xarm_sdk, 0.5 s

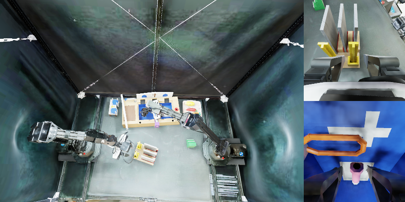R 274 -80 34, 4 -48 -88, 99 11 -2, 40. L -38 136 146, -22 -67 -71, -95 30 1, 38. Camera -198 29 1249, 43 -2 -90, 2 -100 3
right.set_servo_cartesian([274.0, -79.8, 34.3, -178.9, 28.7, 96.7])
right.set_gripper_position(524)
left.set_servo_cartesian([-37.9, 136.4, 146.0, 179.0, -45.0, -106.8])
left.set_gripper_position(496)

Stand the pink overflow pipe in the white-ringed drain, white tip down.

right.set_servo_cartesian([279.2, -79.6, 37.5, -179.8, 27.7, 95.6])
right.set_gripper_position(0)
left.set_servo_cartesian([-37.8, 136.3, 146.0, 179.0, -45.1, -106.9])
left.set_gripper_position(497)
